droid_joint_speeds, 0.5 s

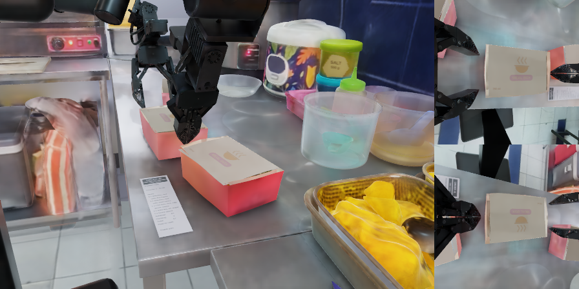R joints 80 -132 -25 -121 -54 13 -3, 243 -148 68, 3 42 -91, 100 -7 -1, 0. L joints -3 42 -42 -122 -26 40 -64, 261 89 59, -4 -42 -91, -100 7 0, 75. Camera -42 -861 399, 41 81 -41, 90 -44 3

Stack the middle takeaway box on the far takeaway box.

[0.10, -0.05, -0.04, 0.08, 0.00, -0.03, -0.02, 1.00, 0.00, -0.04, -0.02, 0.09, 0.00, -0.05, 0.04, 0.28]
